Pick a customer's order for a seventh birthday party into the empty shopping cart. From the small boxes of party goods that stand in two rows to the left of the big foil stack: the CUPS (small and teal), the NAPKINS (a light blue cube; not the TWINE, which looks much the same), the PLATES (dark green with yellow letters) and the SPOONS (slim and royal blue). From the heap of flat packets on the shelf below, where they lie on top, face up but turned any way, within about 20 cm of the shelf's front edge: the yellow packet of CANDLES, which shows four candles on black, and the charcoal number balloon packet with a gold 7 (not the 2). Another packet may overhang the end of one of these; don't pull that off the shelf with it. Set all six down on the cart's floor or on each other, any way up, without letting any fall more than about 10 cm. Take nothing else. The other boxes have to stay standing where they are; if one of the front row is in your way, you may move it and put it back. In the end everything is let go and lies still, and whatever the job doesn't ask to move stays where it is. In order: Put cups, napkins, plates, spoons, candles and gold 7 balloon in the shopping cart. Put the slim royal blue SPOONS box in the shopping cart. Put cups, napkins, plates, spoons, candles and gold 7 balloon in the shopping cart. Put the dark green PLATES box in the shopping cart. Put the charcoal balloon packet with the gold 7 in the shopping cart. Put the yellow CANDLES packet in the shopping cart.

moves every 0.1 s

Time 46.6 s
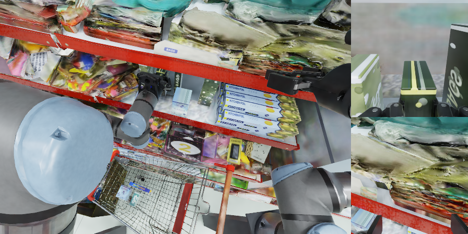C559 R570561319491554584599498512088 L494623380525517595597500474033

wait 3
L499497493
L497493486
L493484469
L489476454
L484472436
L481471423
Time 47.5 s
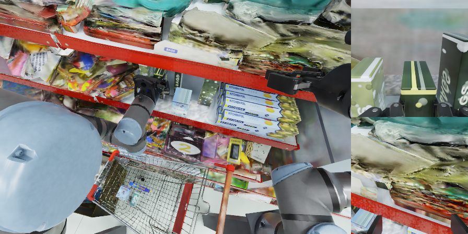C559 R570561319491554584599498512088 L492618370525517595597500474033

L478477411
L476484404
L477490406
L479493410499501501490
L482500421497502505490
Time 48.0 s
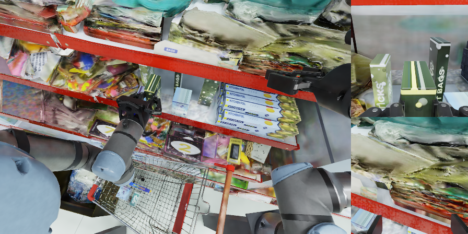C559 R570561319491554584599498512088 L486613343526518595597501474033

L486505430496503509490
L489525443492504517490
L492543453489506523490
L494568464485508530490
L495587472482510535490
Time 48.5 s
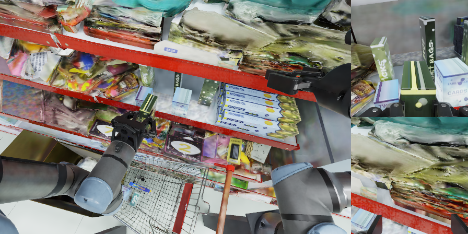C559 R570561319491554584599498512088 L483621326526530592594516468033

L495600478480513537490
L495610481479515538490
L493613482478517537490
L492615481478519535490
L490615480478520533490
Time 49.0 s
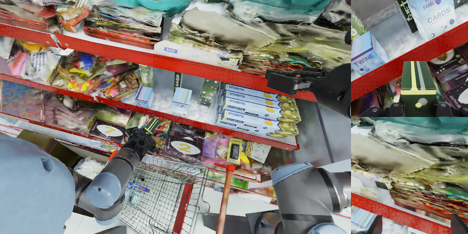C559 R570561319491554584599498512088 L481653320522558578576540449033

L489615478478522531490
L487614476477523529490
L485613473477523528490
L483612470477524526490
L482611467476524525490
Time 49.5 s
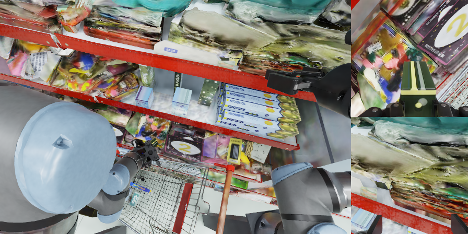C559 R570561319491554584599498512088 L478687313517580558548545424033

L481610464476524523490
L480609462476524522490
L480609462476524521490
L479609463477523520490
L480610469479523519490
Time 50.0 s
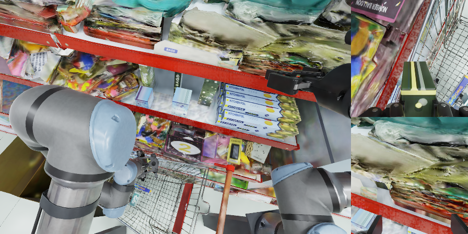C559 R570561319491554584599498512088 L472719303508594533517532407033

L480611473481523518490
L481612479483522518490
L482613483485522517490
L483613486487522517490
L483614488488522517490
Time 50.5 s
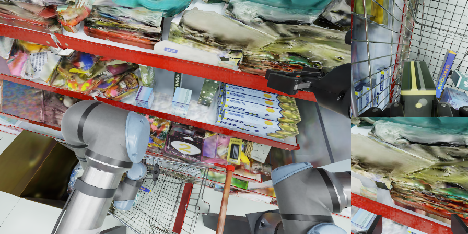C559 R570561319491554584599498512088 L467752297496599517490516402033

L483614490489521516490
L482614491490521516490
L484610491491517514490
L485606492492515512490
L489594493494510508490
